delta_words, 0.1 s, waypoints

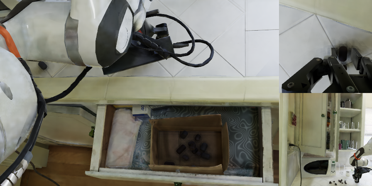R -171 690 328, 0 100 0, -99 0 -17, 33. Camera 711, -25 92 31, 97 26 0

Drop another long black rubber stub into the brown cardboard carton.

R down 1 tipaway 0 close 3
